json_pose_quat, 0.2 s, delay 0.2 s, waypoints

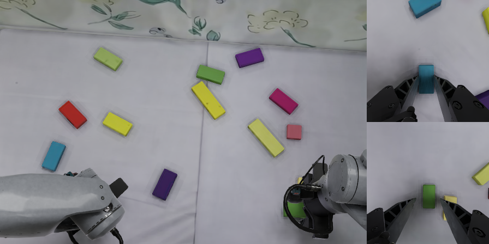R 313 -251 45, 0 18 -98, 100 -1 0, 51. L 282 163 14, 12 13 -98, 72 -69 0, 29. Camera 112 -24 1097, 33 2 -94, 8 -100 0
{"right": {"position": [0.313, -0.251, 0.045], "rotation": [0.062, -0.706, -0.702, -0.063], "gripper": 0.051}, "left": {"position": [0.282, 0.163, 0.014], "rotation": [0.035, -0.916, -0.392, -0.082], "gripper": 0.029}}

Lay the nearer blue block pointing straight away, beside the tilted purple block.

{"right": {"rotation": [0.061, -0.707, -0.701, -0.065], "gripper": 0.050}, "left": {"position": [0.321, 0.140, 0.049], "rotation": [0.022, -0.960, -0.266, -0.084], "gripper": 0.000}}
